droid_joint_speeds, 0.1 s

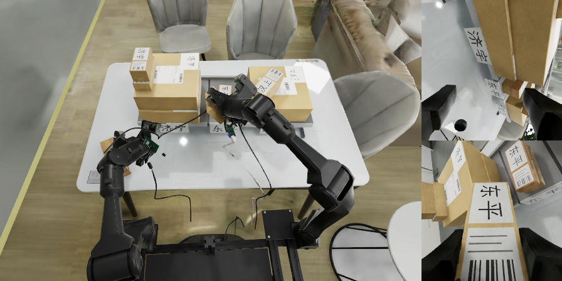R joints 48 96 -109 -11 61 79, 339 20 351, 60 42 -68, -26 -70 -66, 62. L joints 13 56 -45 -45 47 -28, 282 242 248, 71 -34 -61, 53 -31 79, 83. Camera -136 49 954, 50 0 -87, -1 -100 -1

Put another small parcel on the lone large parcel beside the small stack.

[0.03, 0.16, -0.04, -0.61, 0.00, -0.07, 0.39, 0.27, 0.37, -0.21, 0.36, 0.12, 0.54, 0.00]
